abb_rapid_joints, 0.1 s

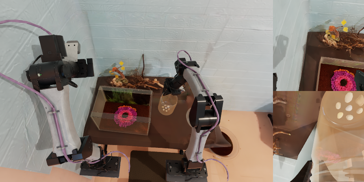R joints 7 116 104 -78 -27 76, 377 -109 169, -5 44 -89, -94 -34 -11, 8. L joints 14 85 128 -87 6 5, 301 287 457, 72 7 -69, 11 -99 1, 90. Camera -101 28 914, 55 3 -84, 6 -100 0
T_ROB_R: MoveAbsJ [6.7,116.4,104.1,-78.0,-26.8,75.6], vmax, fine, tool0;
T_ROB_R: g_MoveTo 7.7;
T_ROB_L: MoveAbsJ [13.6,84.8,128.2,-87.5,5.6,4.7], vmax, fine, tool0;
T_ROB_L: g_MoveTo 89.6;

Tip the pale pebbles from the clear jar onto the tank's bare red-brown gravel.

T_ROB_R: MoveAbsJ [6.7,115.7,103.6,-78.1,-26.6,75.6], vmax, fine, tool0;
T_ROB_R: g_MoveTo 3.9;
